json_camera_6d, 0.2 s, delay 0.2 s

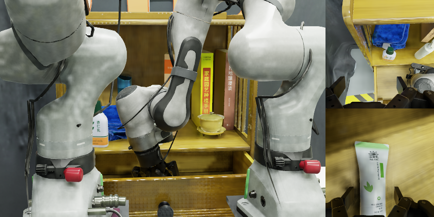R -1 262 1278, 30 88 36, 93 -18 -33, 72. L -275 -221 1122, -4 75 66, 100 1 5, 88. Camera 416, 0 -98 -22
{"right": {"position": [-0.001, 0.262, 1.278], "rotation": [0.228, -0.433, 0.872, 0.927, -0.178, -0.330], "gripper": 0.072}, "left": {"position": [-0.275, -0.221, 1.122], "rotation": [-0.027, -0.661, 0.749, 0.999, 0.015, 0.049], "gripper": 0.088}}

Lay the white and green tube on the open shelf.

{"right": {"position": [-0.001, 0.262, 1.278], "rotation": [0.226, -0.434, 0.872, 0.927, -0.179, -0.329], "gripper": 0.011}, "left": {"position": [-0.275, -0.221, 1.122], "rotation": [-0.027, -0.662, 0.749, 0.999, 0.015, 0.049], "gripper": 0.088}}
